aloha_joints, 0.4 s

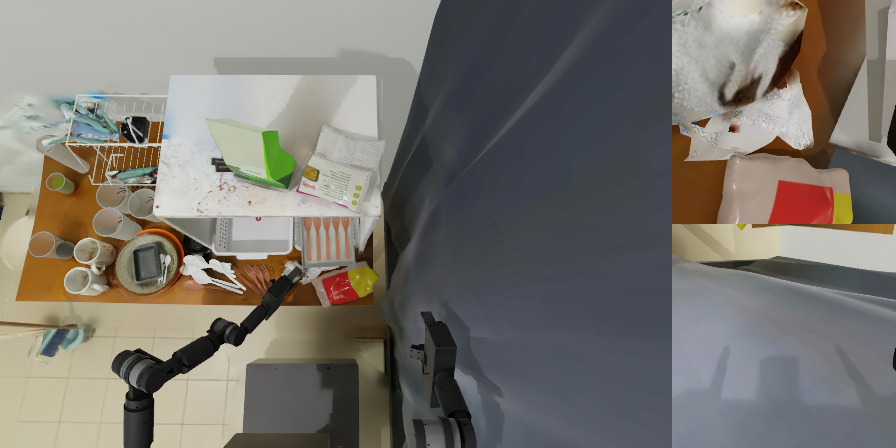R joints 82 107 -99 -60 19 -79 90, 389 -382 483, 56 1 -83, 83 2 56, 86. L joints -25 96 61 -85 3 19 116, 568 -8 61, 67 -50 -55, 44 -34 83, 86. Camera 414 -162 1458, 25 0 -97, 0 -100 0
[-0.442, 1.681, 1.071, -1.478, 0.057, 0.339, 2.030, 1.00, 1.428, 1.865, -1.732, -1.048, 0.338, -1.380, 1.563, 1.00]

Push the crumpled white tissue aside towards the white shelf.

[-0.384, 1.694, 1.066, -1.338, 0.065, 0.240, 2.043, 1.00, 1.429, 1.861, -1.734, -1.044, 0.336, -1.386, 1.560, 1.00]
